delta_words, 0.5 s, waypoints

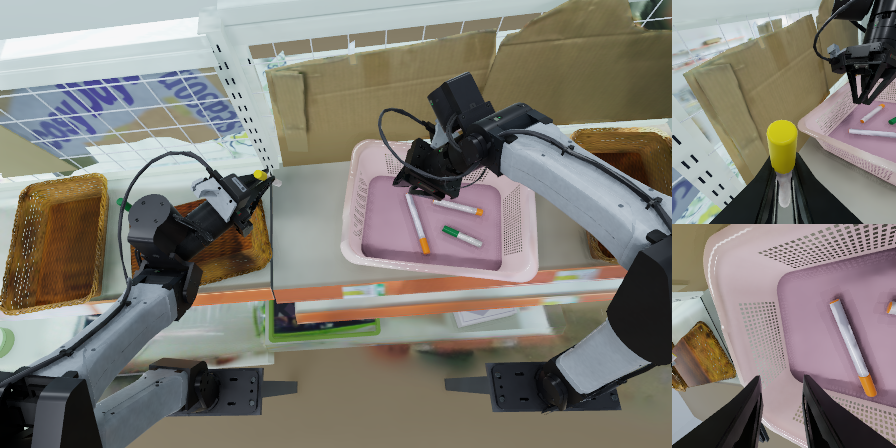R 80 632 334, -50 86 14, 82 52 -26, 33. L -161 558 316, 72 7 70, 66 27 -70, 13. Camera 760, -7 92 38, 100 7 0

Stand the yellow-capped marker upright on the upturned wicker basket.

R right 17 down 15 away 4 tipaway 6 ccw 15 tipright 21 open 1 L left 82 up 10 away 4 tipnear 14 ccw 20 tipright 4 close 13
